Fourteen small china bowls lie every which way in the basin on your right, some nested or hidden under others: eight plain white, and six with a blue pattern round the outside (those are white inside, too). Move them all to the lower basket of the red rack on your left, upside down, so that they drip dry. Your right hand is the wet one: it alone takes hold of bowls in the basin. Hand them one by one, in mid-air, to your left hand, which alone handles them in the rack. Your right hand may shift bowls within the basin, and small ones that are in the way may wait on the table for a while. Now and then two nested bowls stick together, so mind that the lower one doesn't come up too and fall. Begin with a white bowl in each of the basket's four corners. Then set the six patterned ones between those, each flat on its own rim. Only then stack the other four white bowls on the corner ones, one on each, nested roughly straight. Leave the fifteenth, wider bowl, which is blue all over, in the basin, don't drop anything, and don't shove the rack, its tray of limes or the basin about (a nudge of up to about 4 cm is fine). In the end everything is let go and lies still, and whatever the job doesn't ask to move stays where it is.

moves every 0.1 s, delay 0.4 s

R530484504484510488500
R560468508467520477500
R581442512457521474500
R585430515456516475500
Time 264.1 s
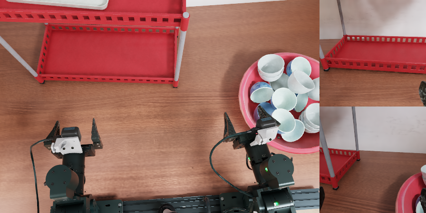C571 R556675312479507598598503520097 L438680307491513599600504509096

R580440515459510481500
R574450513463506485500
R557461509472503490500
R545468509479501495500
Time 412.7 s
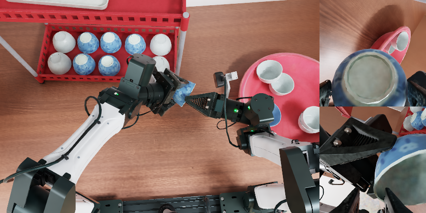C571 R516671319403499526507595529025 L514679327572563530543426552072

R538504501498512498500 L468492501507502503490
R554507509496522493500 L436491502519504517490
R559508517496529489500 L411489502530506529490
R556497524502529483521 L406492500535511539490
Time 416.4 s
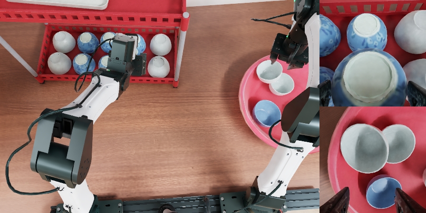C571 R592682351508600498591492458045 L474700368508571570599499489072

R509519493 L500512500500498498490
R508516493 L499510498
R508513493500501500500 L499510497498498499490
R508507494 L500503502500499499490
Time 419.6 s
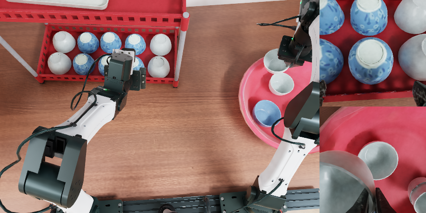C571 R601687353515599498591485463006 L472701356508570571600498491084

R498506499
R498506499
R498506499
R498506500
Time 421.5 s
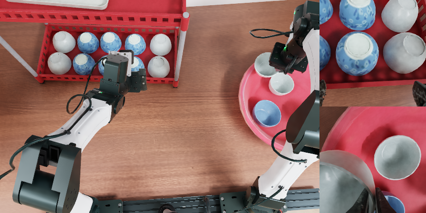C571 R594691351508599508592495460006 L475698353519570569598483490084

R415490458520482543495 L547432460469524448500
R420485458517477541495 L546434462468527456500
R423484457514474538495 L546439462468530462500
R439493463506476530495 L536456469473526472500
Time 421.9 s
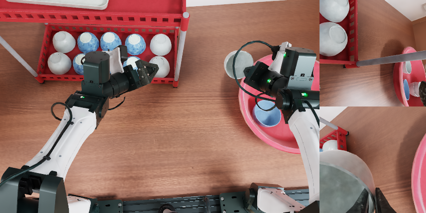C571 R562673342475571566584550478006 L488677343564551557566425492096

R453501469499479523495 L528473474476522481500
R473498486500488515495 L514487487484513490500
R486493497502494510495 L507492497493507496500
R495493500502498506495 L508497505498502499500
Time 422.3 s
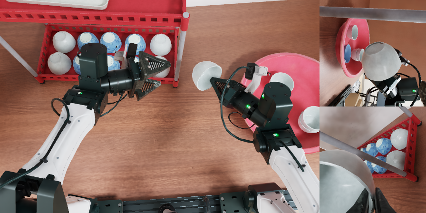C571 R532668331434526570554582521006 L503658330594523524521403511096

R499496499500499503495 L510500510501499501500
R500498497 L519502511
R500497497 L525502513
R500497497 L529503513
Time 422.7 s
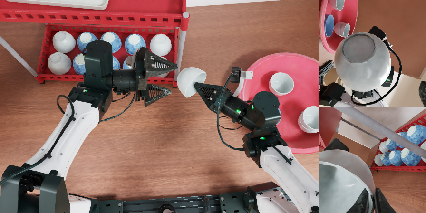C571 R523666328422512561537587531006 L507654325598515509513404525096

R500497497 L530503513
R500497498 L522502513
R500497498 L513500513
R500497498 L505501508500497500500
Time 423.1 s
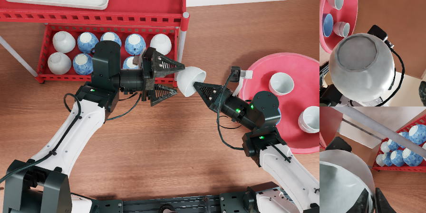C571 R523666328421511561536588531006 L513654325598516508513404524096

R501497498 L503503503500498500500
R501498498 L502504502
L502505501
L502505501500499500460
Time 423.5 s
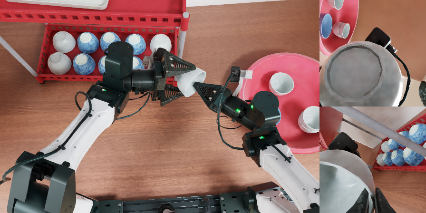C571 R523666328421511561536589530006 L518656326598517508514404526096

L502504501500499500460
R500503500 L503501502501499500460
R500504500 L503501503501499500460
R500503500 L503501502501499500460
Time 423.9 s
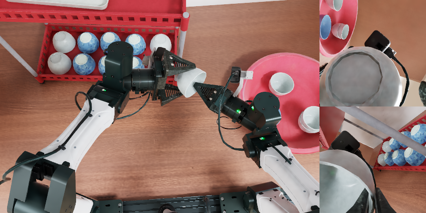C571 R523664328421510561535588531006 L518656326598516509513405527086

R500503500 L503501502
R500503500 L503500502
R500503500 L502500501
R499503500 L502500501
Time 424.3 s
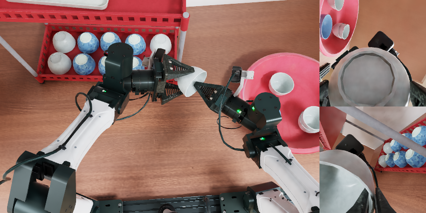C571 R523664328421509561535588532006 L518656326598516509513405527076

R499503500
R499502500
R499502500
R498502499
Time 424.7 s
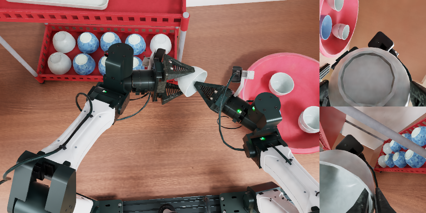C571 R523664328421509561535588532006 L519657326598516509513405527076

R498501499
R498501499
R499501499500500500522
R498501499500500500522
R499501500500500500515
R502501502 L496499502
R502501502 L496499502
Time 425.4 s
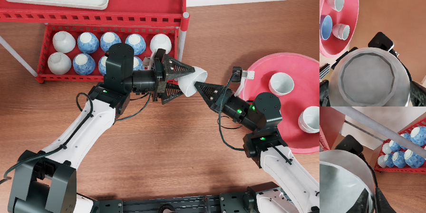C571 R523664328421510561535588531008 L519657326598516510513405527076

R503500502 L497499501
R520497497502505497500 L485504503502501500490
R536494492503508495500 L472509505503500501490
R560489495502519487500 L452534495503496505490
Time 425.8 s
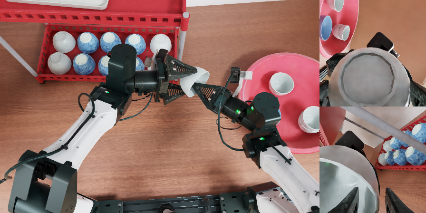C571 R522665327420510560535588531026 L520657326598517510514405527076

R573485500500526479500 L440556480503493509490
R580486504496528471520 L437568470503491511490
R583483509496527464520 L440560470507492511490
R587494511488523459510 L450541484514493510490
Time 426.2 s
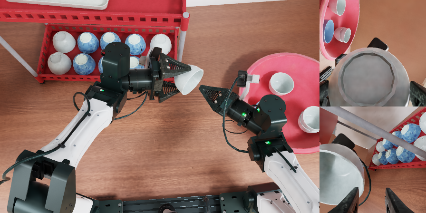C571 R530668326426517565540589522026 L514659328598517513514404526076

R592505512479519457500 L457530496519494509490
R595509513473513457500 L471505527529494508490
R597510511469508458500 L480488552536493507490
R596508509466502462500 L487472568538491504490
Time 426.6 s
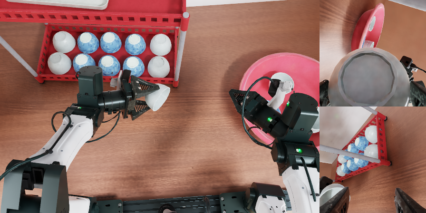C571 R554671323454549574563577489045 L494681323592529524521407531076

R595504508465497466500 L488458577538489501490
R581503506469494473500 L474468569532485505490
R568502504474493478500 L460487560524480509490
R542502503483494487500 L438513547513472518490
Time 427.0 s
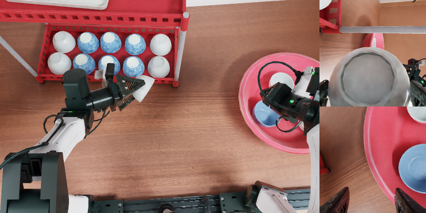C571 R577679324483583553579544457046 L485682332589525539526403504076

R522504503489496493500 L424525542508467526490
R511501501495498496500 L417527539506467534490
R509496502499499497500 L415522539508468539490
R508493504501499496500 L416520540506472543490
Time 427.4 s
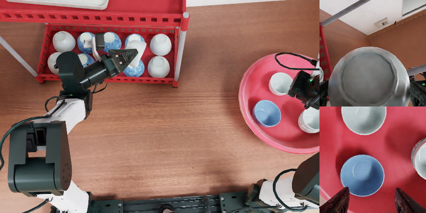C571 R602684325503599514587504452046 L477672357580509559534412467076

R507492504501499497500 L416523538501474545490
R508493504501500497500 L414524537496476547490
R508492504501500497500 L413522536493478548490
R506495503 L416519534491482546490
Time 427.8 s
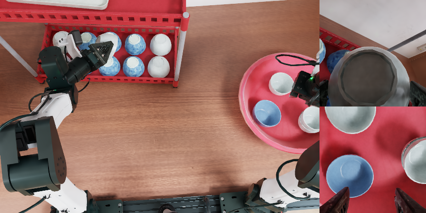C571 R604686325505600506589499454046 L456681368556526579562424481076

R504498501 L421518530488484544490
R502499500 L437515525488488537490
L453511523489490531490
L470504513493493520490
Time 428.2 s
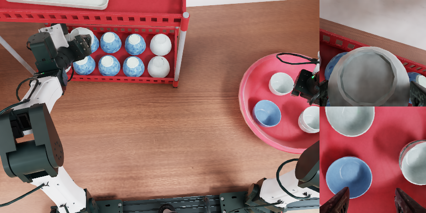C571 R605685326506600507589498454046 L431690380521547585590457502076

L482500506496495513490
L489498500498497507490
L493498500499498504490
L496500500499499503490
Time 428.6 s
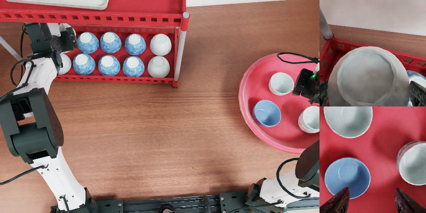C571 R606685326508599507589496455046 L412697390492560579599493516076

L497500500
L497500500
hold
hold
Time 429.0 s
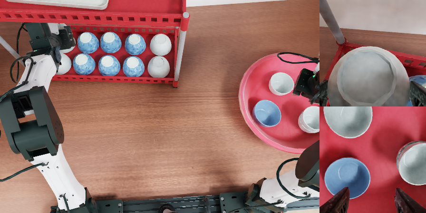C571 R606684326508599507589496455046 L408697391484561577598503518076

hold
hold
hold
hold
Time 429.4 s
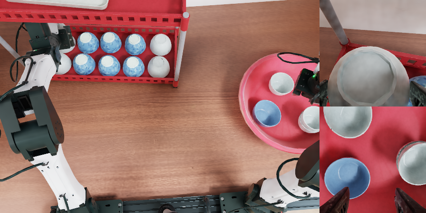C571 R606684326508599507589496454046 L407696391482561577598505519076

R516530488487507491500 L500509505
R531560475474515481500 L500519509
R529560473475514483500 L501532505499500500490
R520542476483510488500 L502540498497500499490
R512517487495504492500 L502526498498500499490
R508511492499501495500 L501514499499500500490
R504517490 L501508499
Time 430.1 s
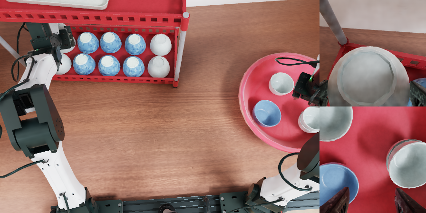C571 R611695323515599492585483450046 L407700393482561577598505519076

R504520489498499499500 L502505499
R505518494499498499500 L502504498
R507515497500498499500 L502503498
R505511497 L502504498
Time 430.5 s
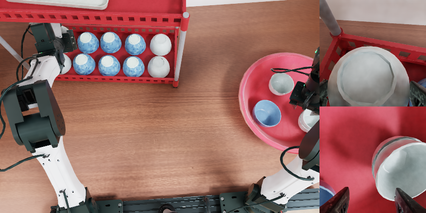C571 R615702320522596484581473448046 L406706394482562576598505519076

R501510494 L502504498
R498509493497499500500 L502505497
R497509493497499500500 L502506497
R498509493497499500500 L502506496
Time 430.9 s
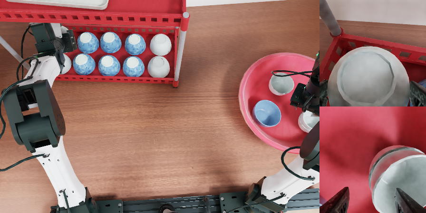C571 R618705321524596487580473447046 L406706394481562576598505519076

R498509493497499500500 L502505497
R498506495 L502503498
R499503497
hold
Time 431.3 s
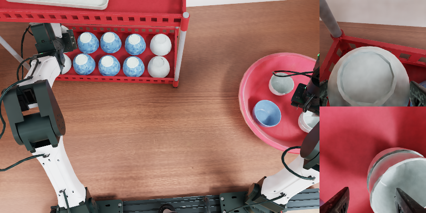C571 R618706321524596487581473447046 L406706394481561577598505519076

hold
hold
hold
R499500501500500500460 L500500500500500500514
